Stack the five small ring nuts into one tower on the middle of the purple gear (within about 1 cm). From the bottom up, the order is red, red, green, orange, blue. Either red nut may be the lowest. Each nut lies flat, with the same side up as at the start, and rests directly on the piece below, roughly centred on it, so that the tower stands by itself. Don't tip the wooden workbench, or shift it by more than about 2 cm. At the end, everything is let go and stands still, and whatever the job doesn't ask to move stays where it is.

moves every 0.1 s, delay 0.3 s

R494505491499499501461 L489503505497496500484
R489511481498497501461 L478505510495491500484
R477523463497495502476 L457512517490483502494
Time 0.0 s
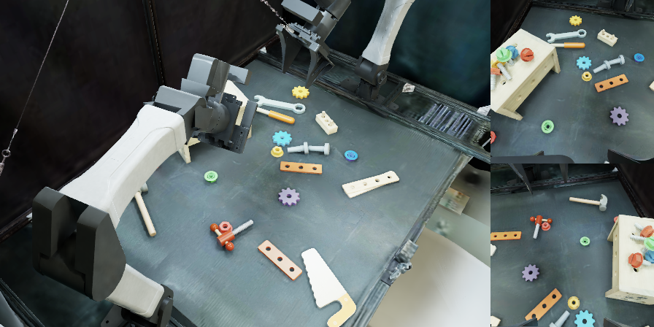C547 R530648453439566456439496579074 L497652406524570568592504462073

R468537449498493502500 L441523521484477504508
R463547437498491502508 L431537517477473504500
R463549434496490503500 L427547510473471503500
R462546433495489505500 L428549505473470501500
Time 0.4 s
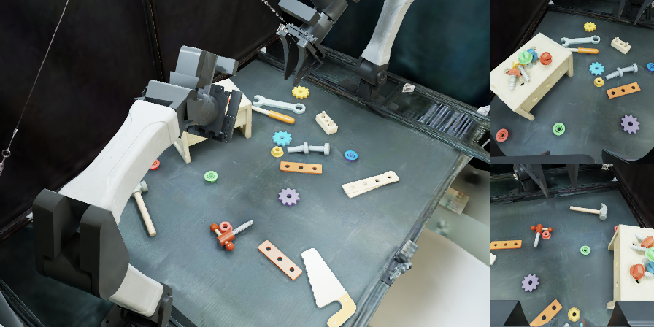C547 R525648448437562454439496579033 L489649412517568571596504473059

R462542432494488507500 L430547506475469499500
R461539431493488507500 L441546513476468498500
R460534428492488508500 L450547520477467496500
R460530428492489508500 L466555527478468495500
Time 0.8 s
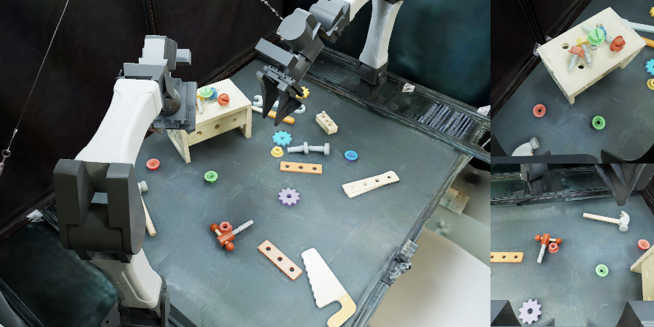C547 R513664429439560448433497574036 L466658422496580560600503502058

R461532429492489508500 L475562530478468494500
R469540440494490506500 L484571519481474495500
R477549451496492504500 L489575508484479496500
R489547470499494502500 L493565494487486497500
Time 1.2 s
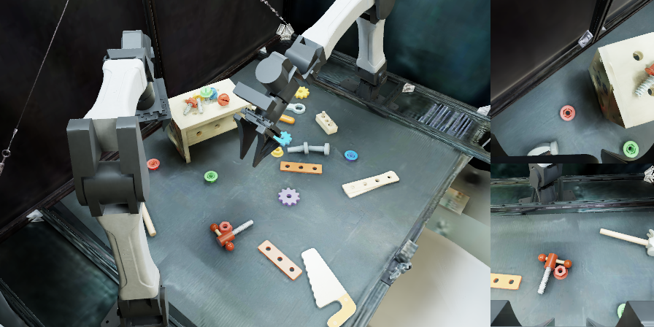C547 R501676409441554440428498569036 L450669436484589543595502532058

R496542481500495501500 L494555494492490499500
R501526489500495501500 L495542493494493499500
R501516492500496502500 L495533494494495500500
R503514494501496501500 L495526494494496500500
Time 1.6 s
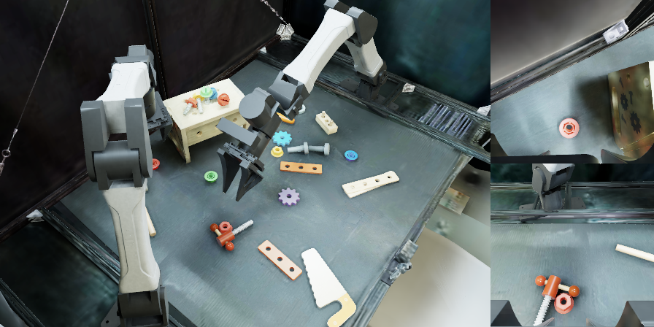C547 R493688396442550435425498566036 L448686442481594530588502547058

R504517496502497500500 L495525493494496500500
R506519497503497499500 L495525491493496500500
R506520498503497499500 L495525491493497500500
R506520499503497498500 L496523490493497500500
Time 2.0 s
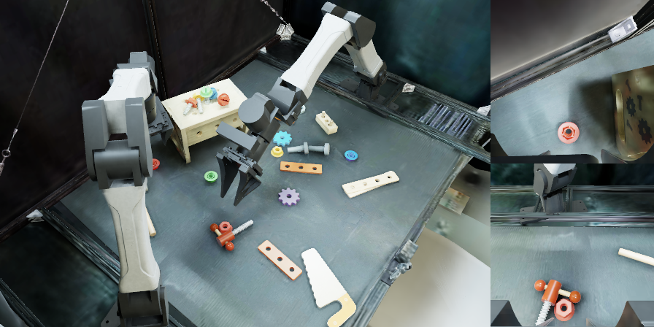C547 R492689394442547433424498565036 L448689443481593530587502549058

R505518500503498498500 L497516491495498500500
R504513502502499498500 L499506495
R503507502
R502503502 L500497501
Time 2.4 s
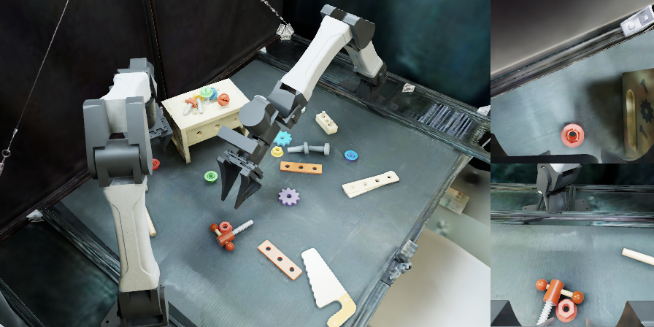C547 R492691393443547433423497563036 L446694441481595525586504551058

R502503502 L500497501
R501502502 L500497501
L500497501
L500497501
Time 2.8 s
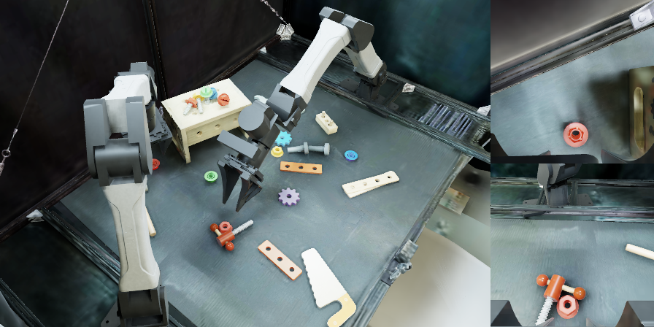C547 R493693393444548433422497563036 L446696440480595524585505552058

R500498500 L500497501
L500498501
L500498501
R500498500 L500498501
R500498500 L500498500
R500498500 L501498500
R499498500 L500498500
R499497499
R499497499
R496497494500499500500 L498499504
R494498489500497500500 L496500507
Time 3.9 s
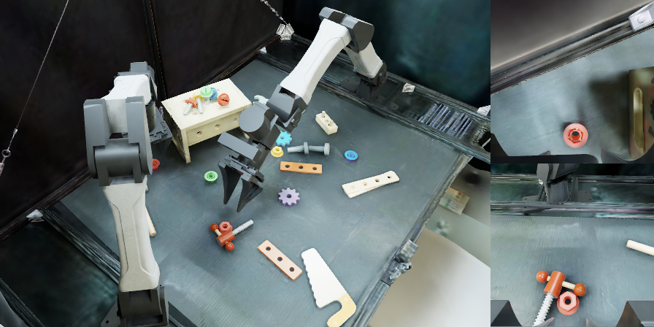C547 R493694394444549433422497563036 L446696441480595524585505552058

R491498484500496500500 L496501507
R490501482501495500500 L497502507
R495508488502496499500 L499508507
R499513495504498498500 L500515507
R501517499504498497500 L500521507
R501517499504499498500 L500528504
